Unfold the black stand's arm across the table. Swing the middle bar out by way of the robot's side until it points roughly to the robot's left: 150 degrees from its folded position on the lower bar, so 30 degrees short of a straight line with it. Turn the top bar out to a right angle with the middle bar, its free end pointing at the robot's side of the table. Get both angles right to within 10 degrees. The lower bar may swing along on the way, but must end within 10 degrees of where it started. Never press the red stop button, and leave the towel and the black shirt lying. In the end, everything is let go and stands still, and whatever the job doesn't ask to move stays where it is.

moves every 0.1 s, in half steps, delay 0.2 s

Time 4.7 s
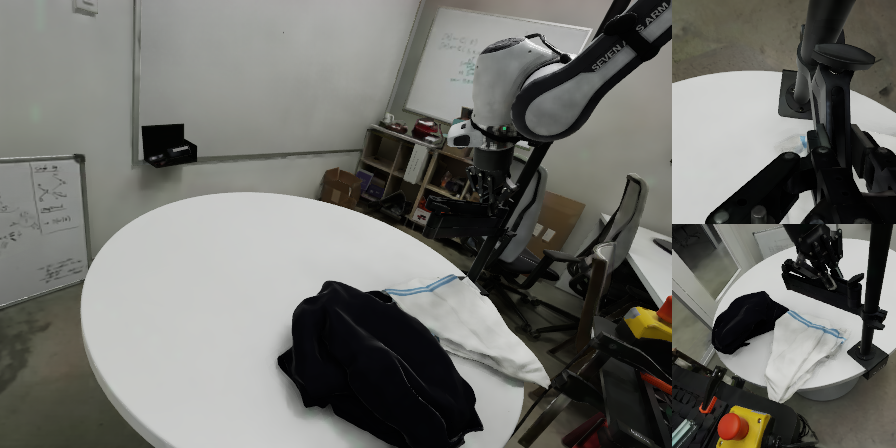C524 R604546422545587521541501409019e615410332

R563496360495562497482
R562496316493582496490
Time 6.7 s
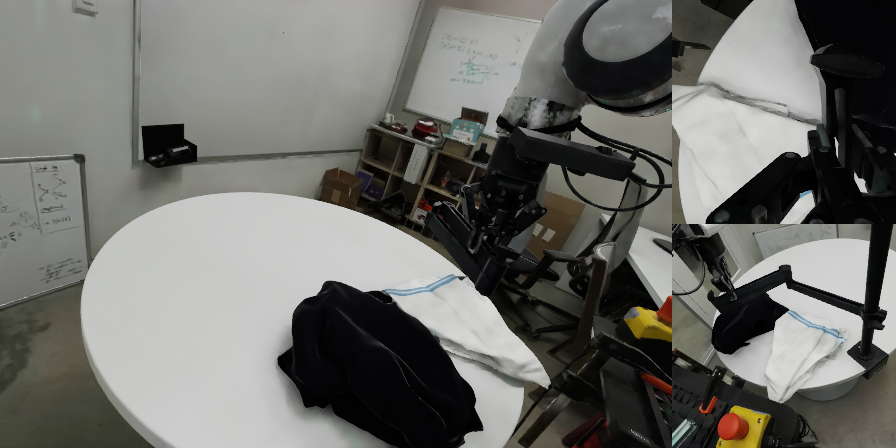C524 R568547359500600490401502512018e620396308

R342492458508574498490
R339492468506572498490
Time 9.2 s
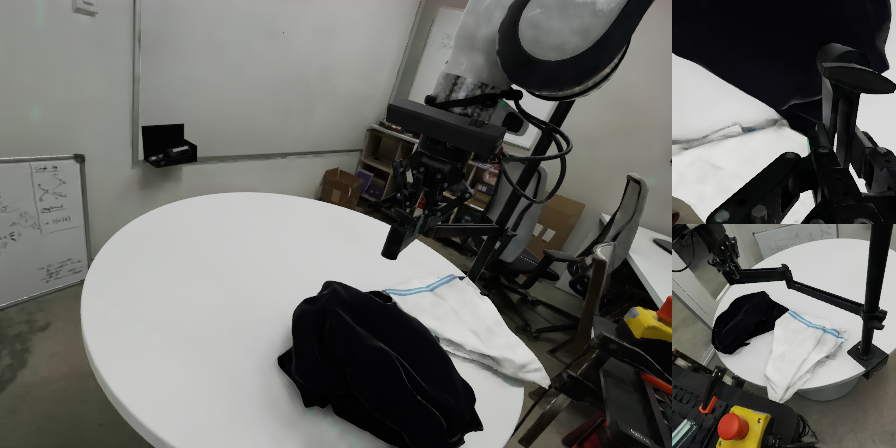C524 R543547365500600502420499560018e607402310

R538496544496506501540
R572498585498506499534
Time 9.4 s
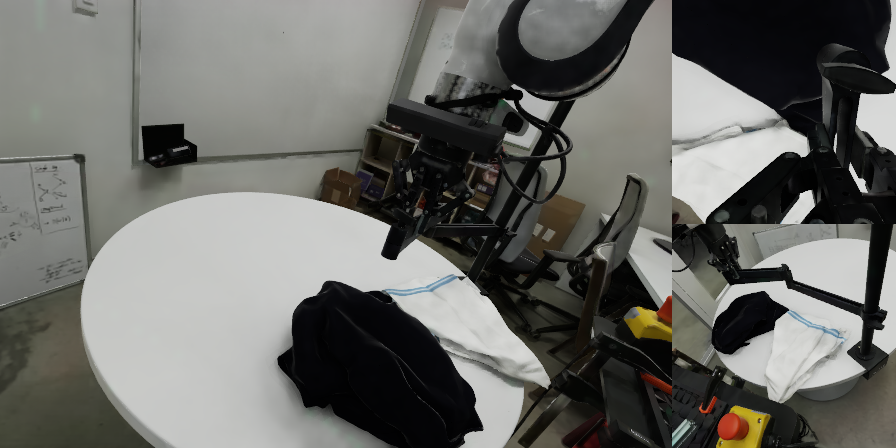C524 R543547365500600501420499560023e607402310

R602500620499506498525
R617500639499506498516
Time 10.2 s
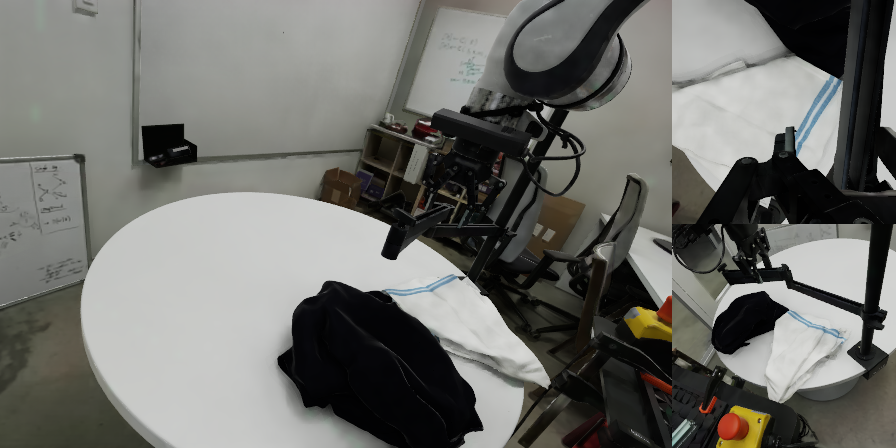C524 R564547386499600501421499561062e613402316

R583498398504536491500
R593498364503544487500
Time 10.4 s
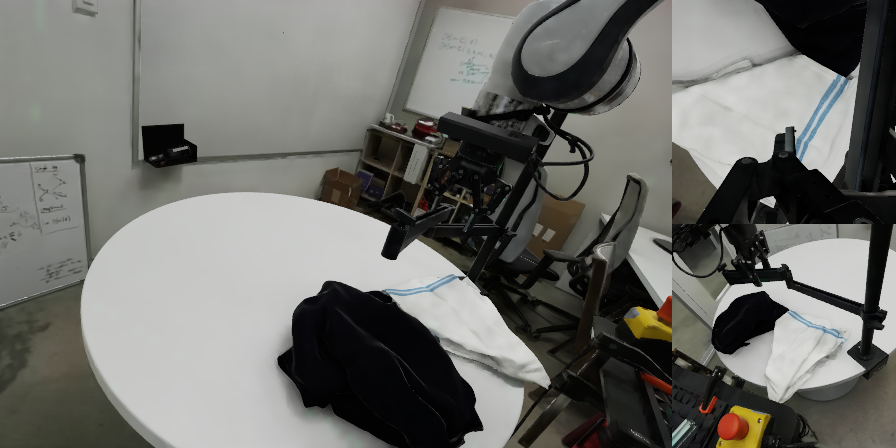C524 R566547384499600502422498562062e614401316

R588498337500548485500
R576498315498550486500
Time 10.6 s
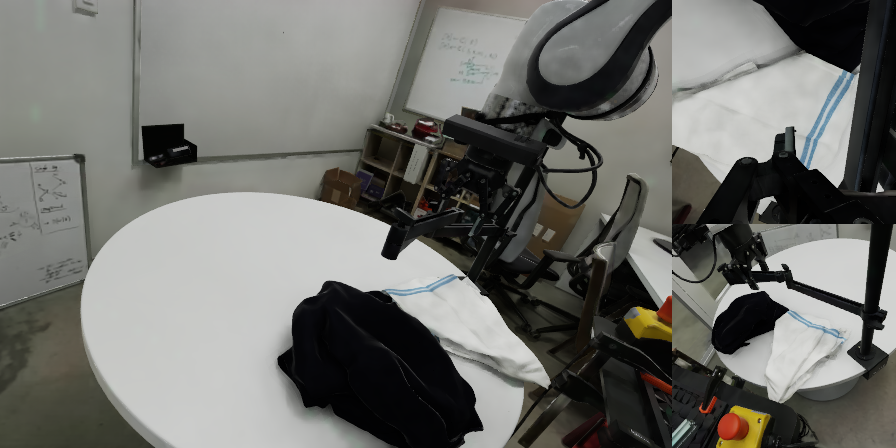C524 R569547381499600505427496568062e616399313

R554500302496550486500
R536502296496550486500
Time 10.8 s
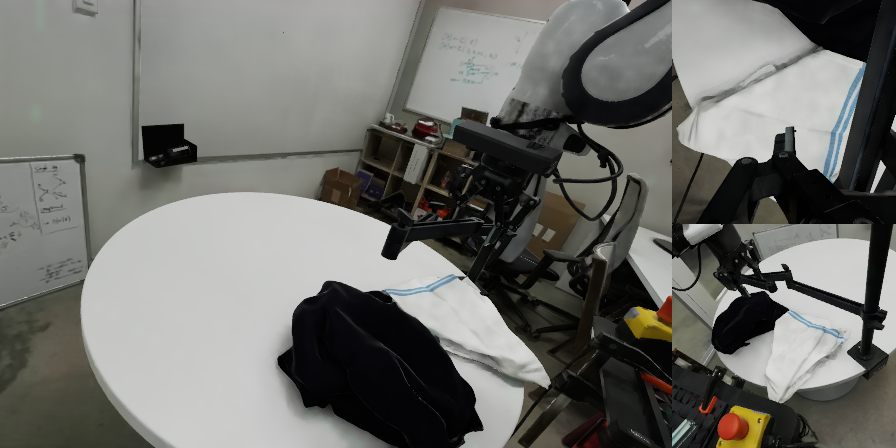C524 R574547374503600507436496577062e619397309

R512504299498548486500
R492504304498546486500
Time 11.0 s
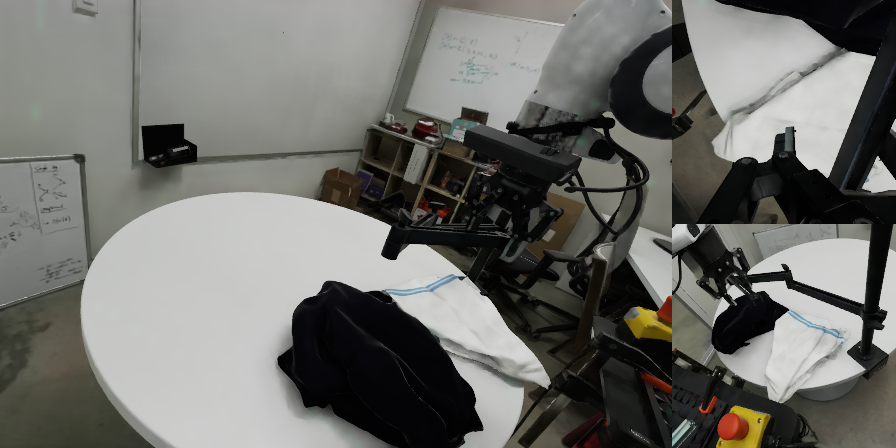C524 R576547364505600507446497584062e623395305

R471506319498540486500
R456506338500534485500
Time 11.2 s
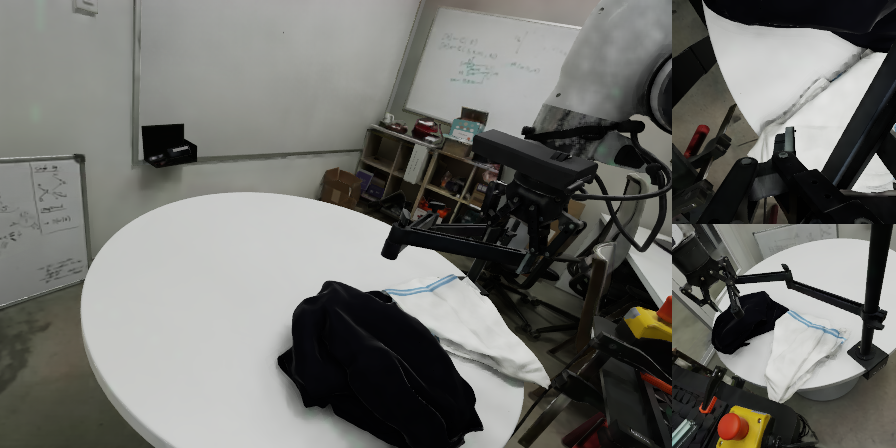C524 R578547353508599506458498591062e626393302

R452506372501526489500
R451508401502522491500
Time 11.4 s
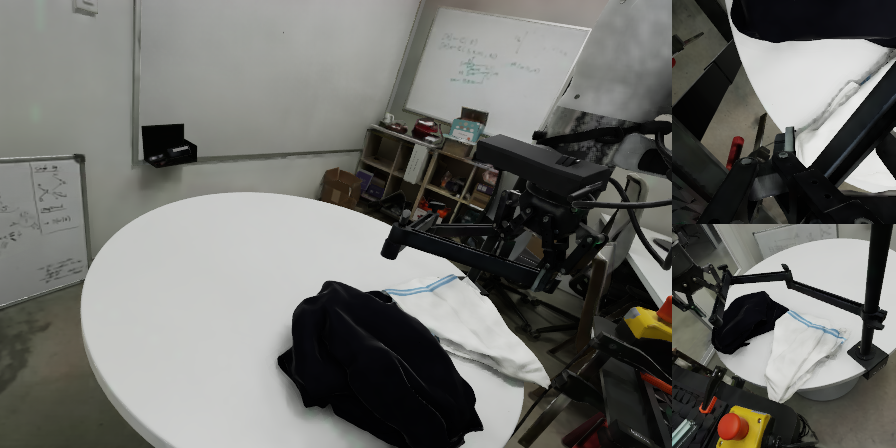C524 R577546345511599505466499594062e628392299

R461506432501514496500
R471506454501510496500
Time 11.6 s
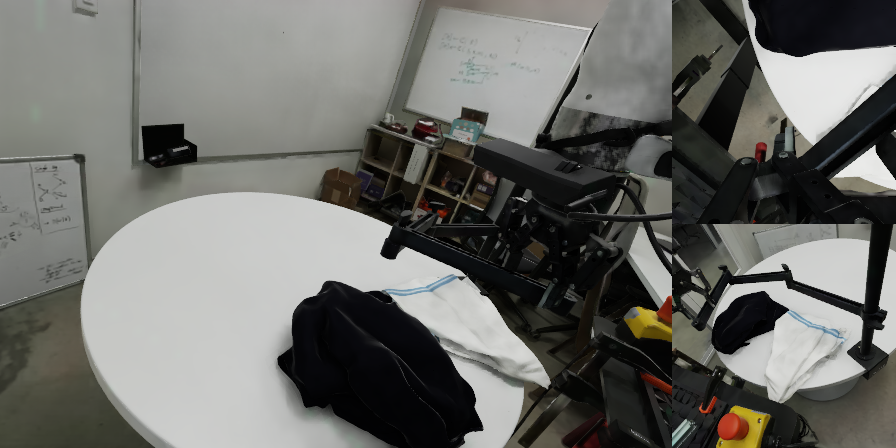C524 R574547334515599504474500597062e628392297

R487506481501506496500
R499506498499504496500
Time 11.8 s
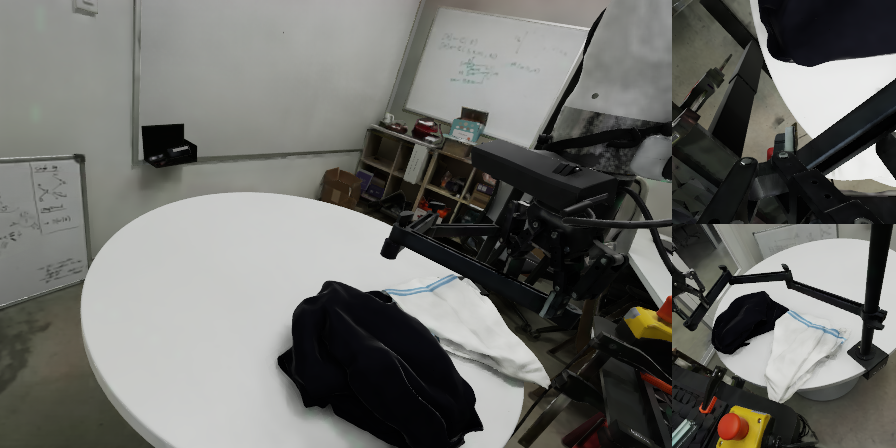C524 R572547331515599504477500597062e627392296

R500506500
R500506500
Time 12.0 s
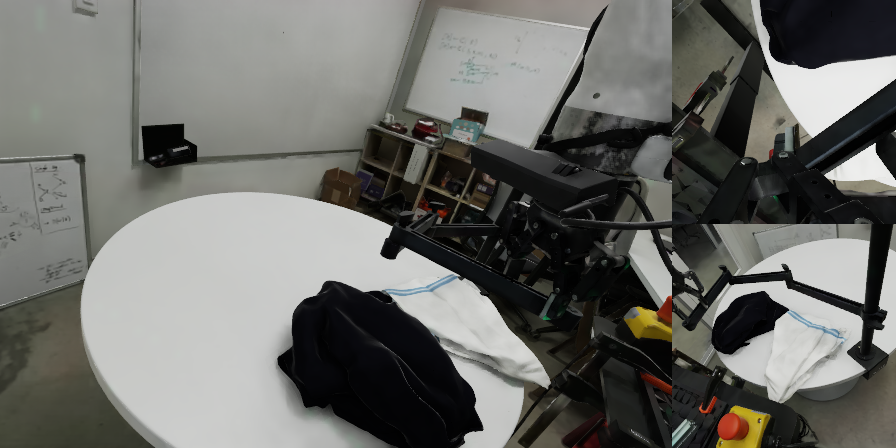C524 R572547330515599504477500597062e627392296

R500506500
R500506500
R500506500
R500506500
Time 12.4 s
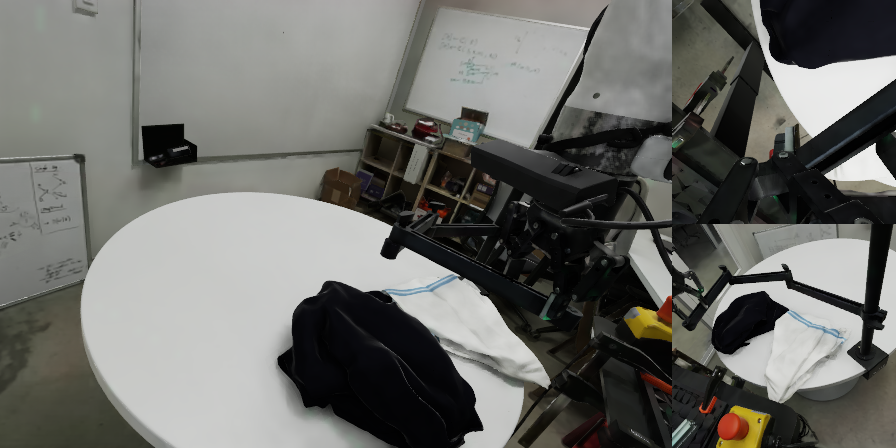C524 R572547330515599504478500597062e627392296

R498506501
R498504501
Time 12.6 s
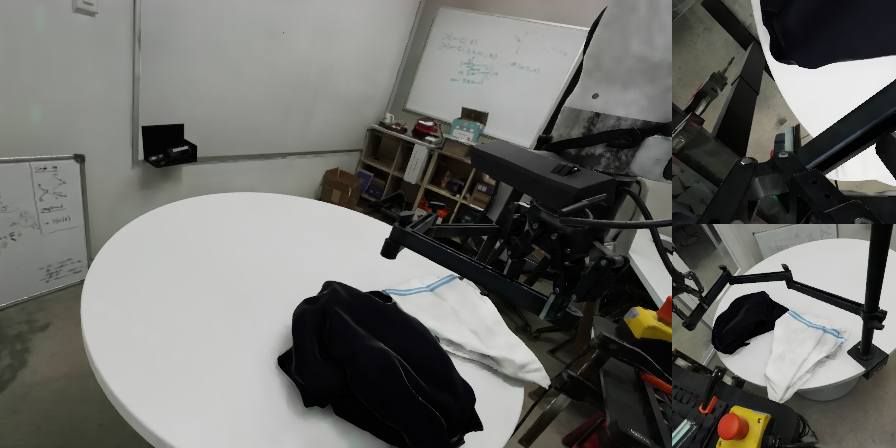C524 R572547330515599504478500598062e627392296

hold
hold
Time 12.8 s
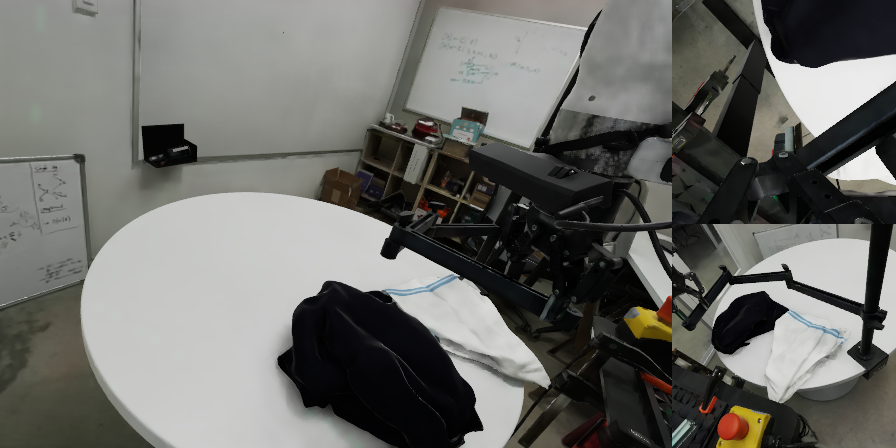C524 R572547330517599503478501598062e626392296

hold
R498498501
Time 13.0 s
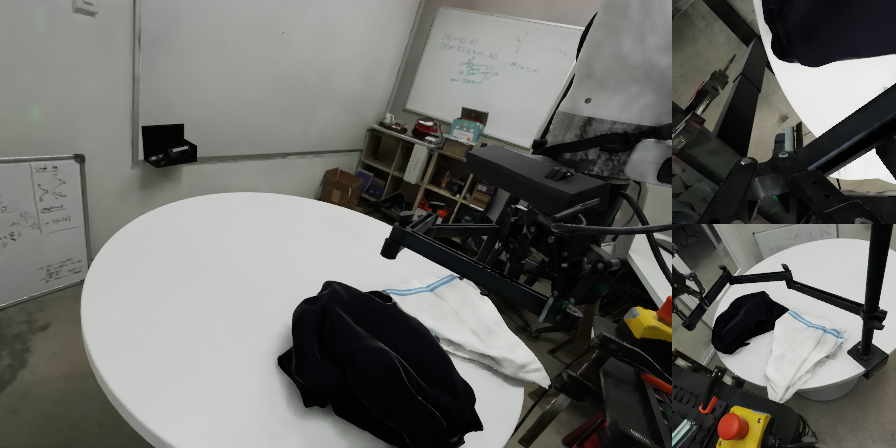C524 R572548330517598503478501598062e625392296

R498498501
R498498501
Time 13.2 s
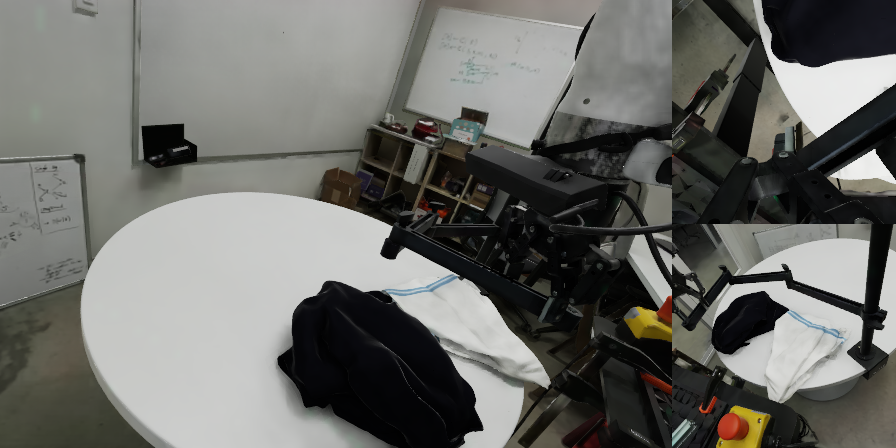C524 R572548330517598503479501598062e625392296

R498498501
R499498502
R501480504
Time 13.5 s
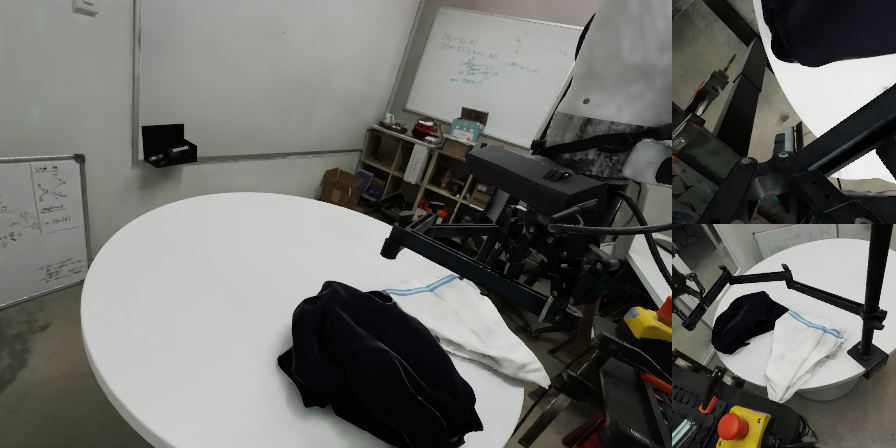C524 R572548330517598503479501598062e625392296

R504462507502502501500
R504422507
R506384509
R508360506
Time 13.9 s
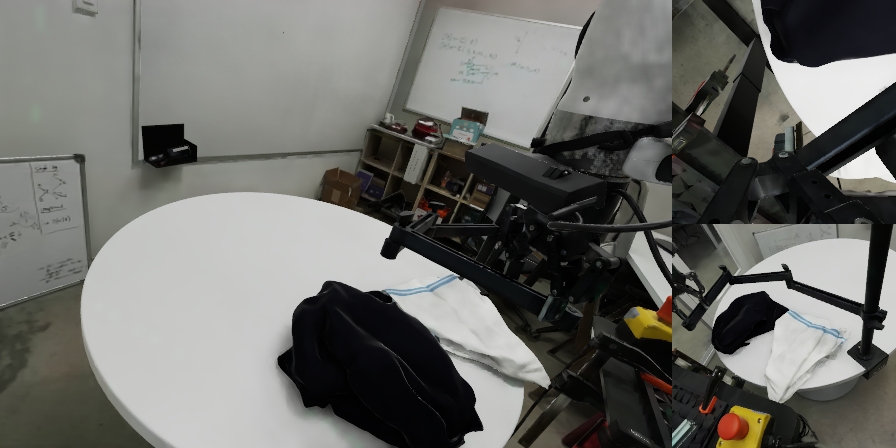C524 R572547330518598503479501598062e626392296

R509348502
R512372499
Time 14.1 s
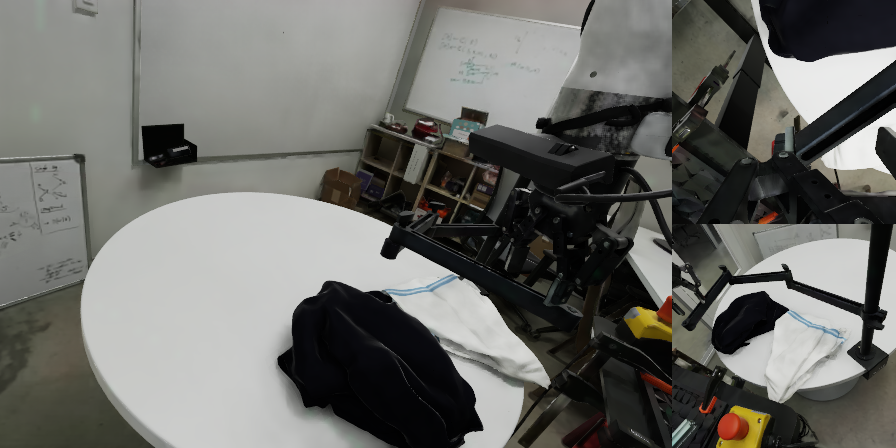C524 R572540331519598504480500598062e632391293

R516400498
R516440500
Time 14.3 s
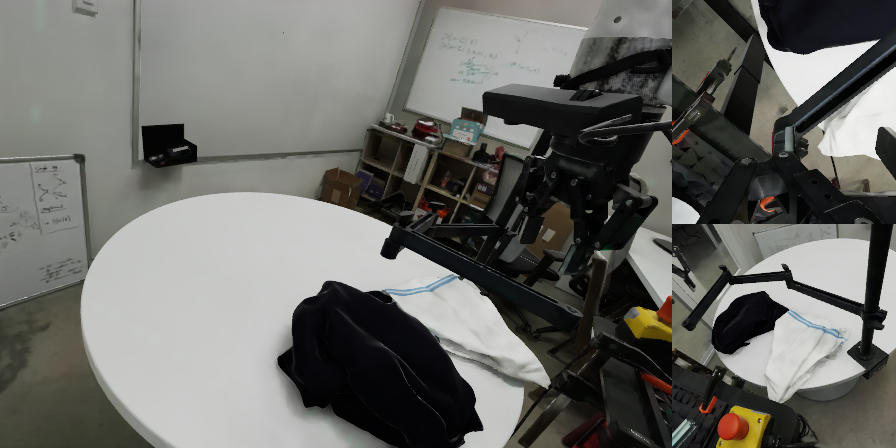C524 R571530331518598504481499598062e641390290

R516468500e533502475
R515486500e516502481
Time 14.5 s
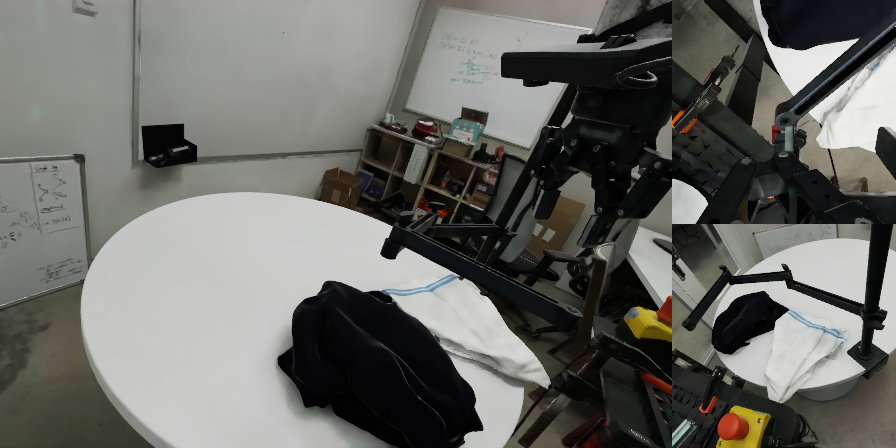C524 R571522331517598505481499598062e648390287

R516494504
R519496510
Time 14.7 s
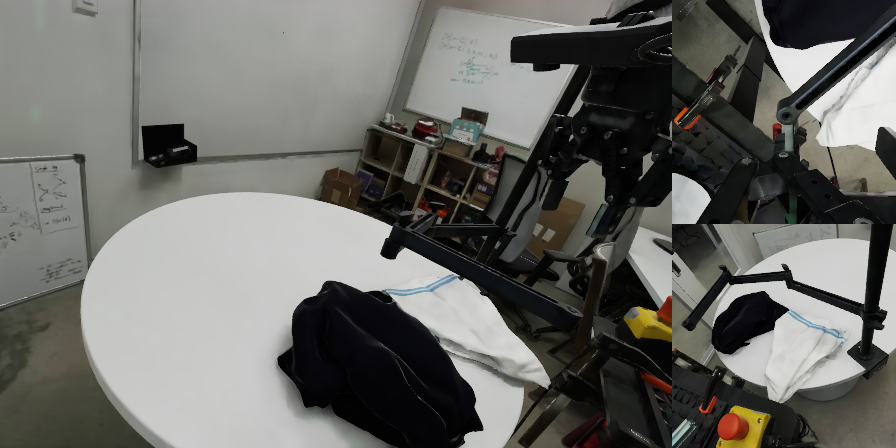C524 R571520330517599504481499598062e651390286

R520496511
R517496510
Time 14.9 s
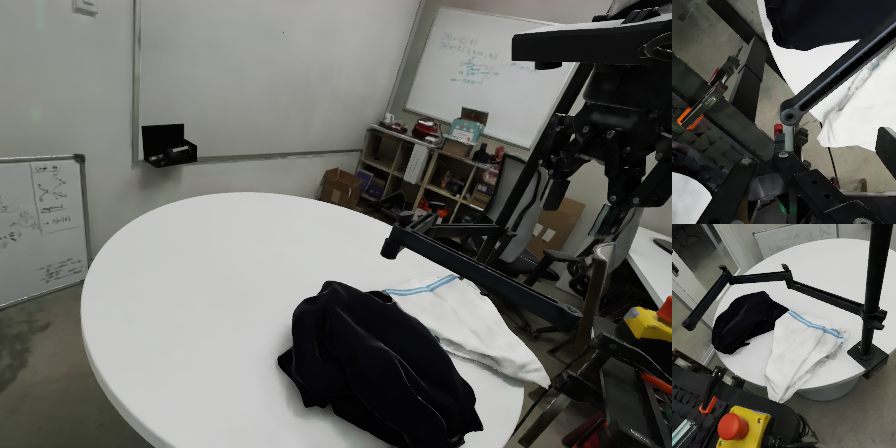C524 R571520329517599504480499598062e651390285

R512496505
R506498500
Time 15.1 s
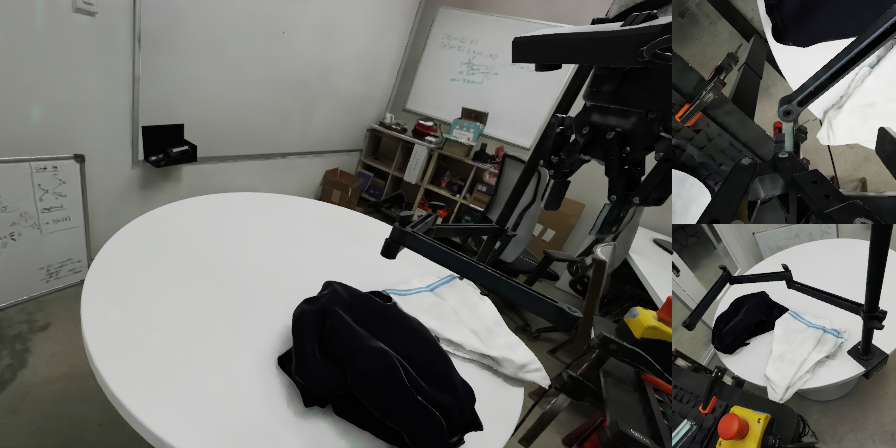C524 R572520331517598504480500598062e651390285

R503500497
R503500495
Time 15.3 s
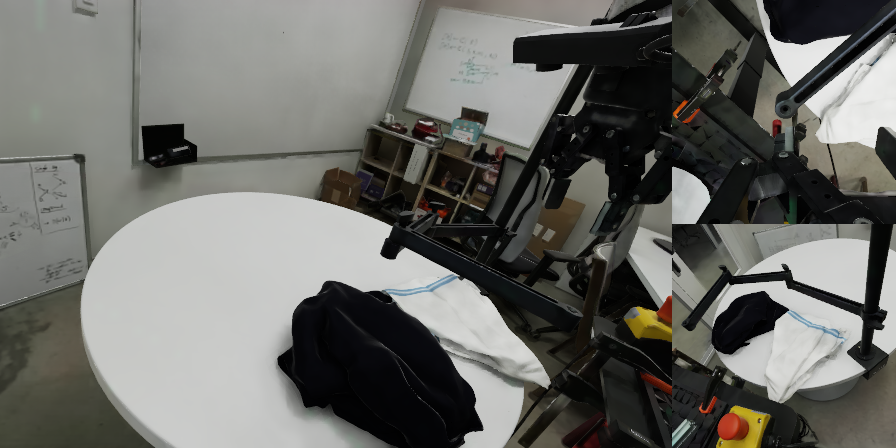C524 R573520331517598504480500598062e651390284

hold
hold
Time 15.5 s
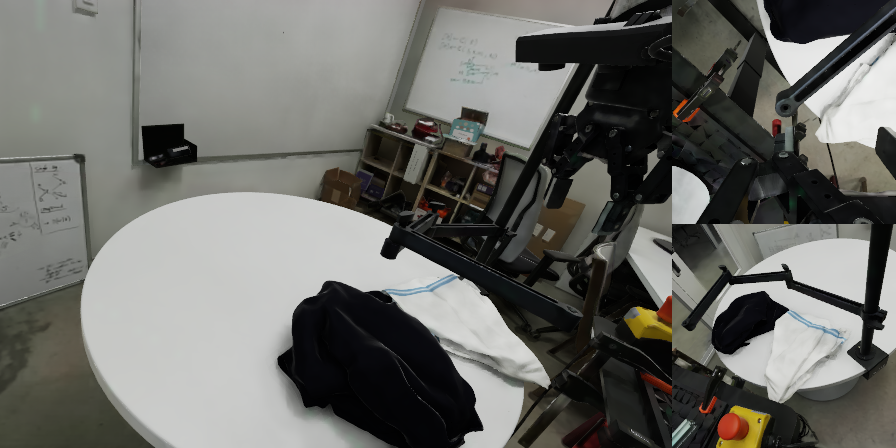C524 R573519331517598504480500598062e652390284

hold
hold
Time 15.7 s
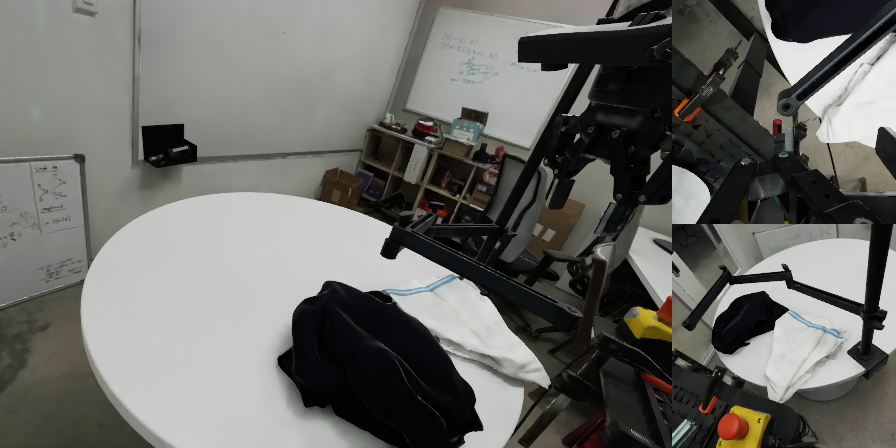C524 R573519331517598504480500598062e652390284

hold
hold
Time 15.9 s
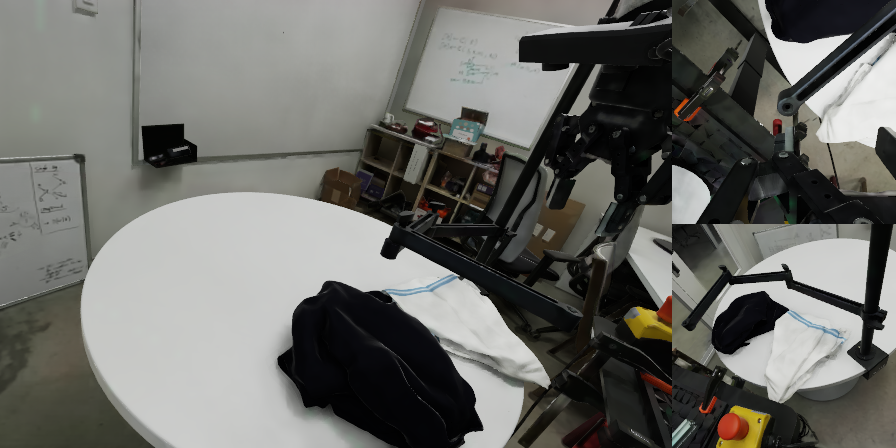C524 R573519331517599504480500598062e652390284

hold
hold
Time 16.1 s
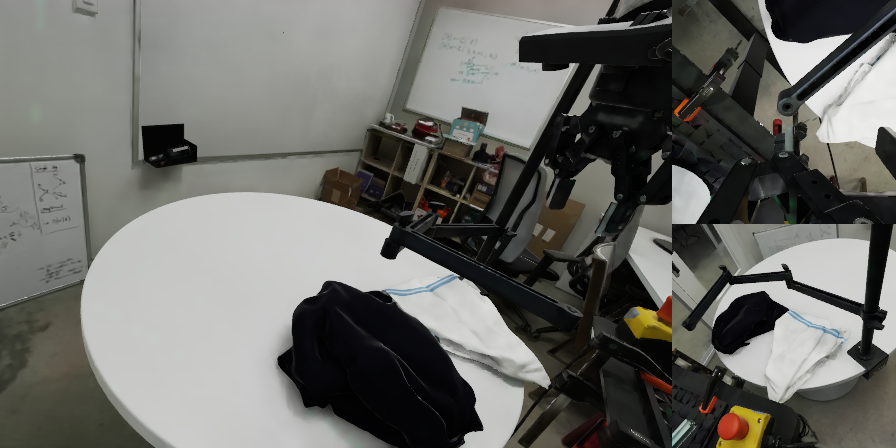C524 R573519331517599504480500598062e652390284

hold
hold
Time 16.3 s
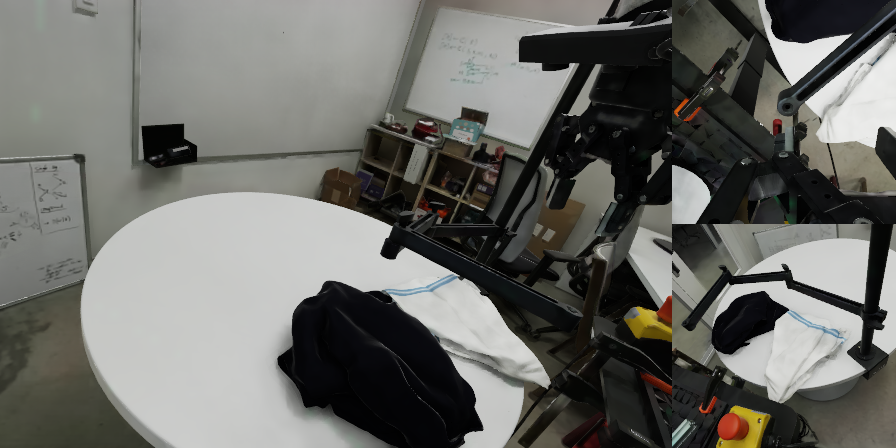C524 R573519331517599504480500598062e652390284

hold
hold
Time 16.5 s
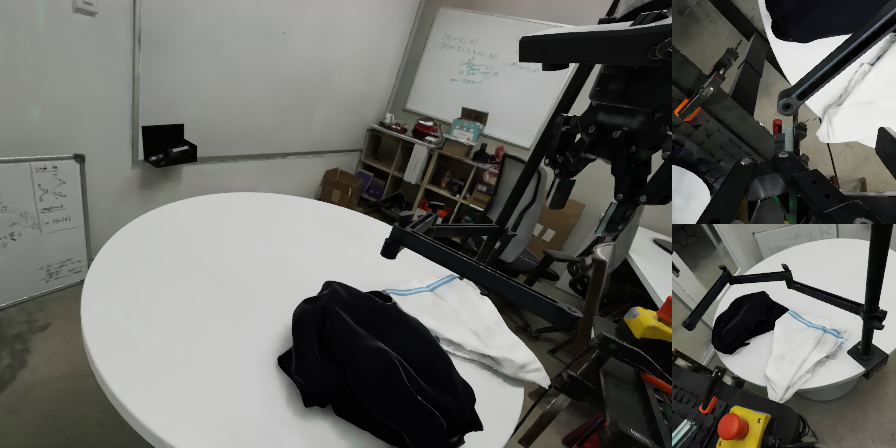C524 R573519331517599504480500598062e652390284

hold
hold
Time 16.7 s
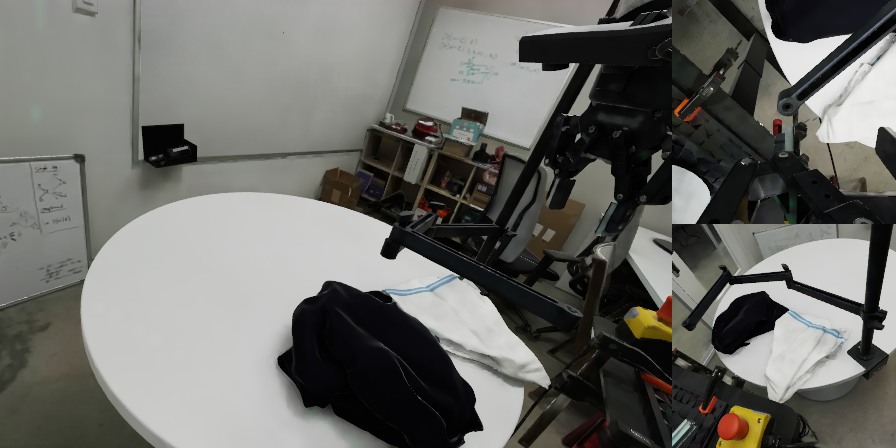C524 R573519331517599504480500598062e652390284

hold
hold
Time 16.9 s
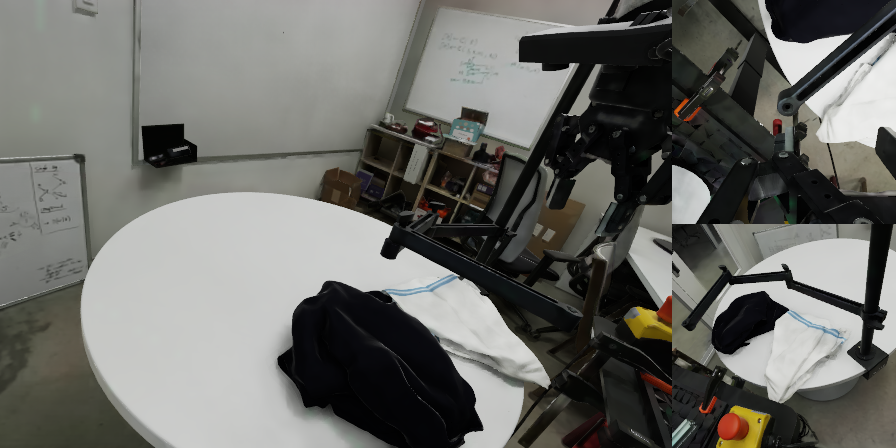C524 R573519331517599504480500598062e652390284

done
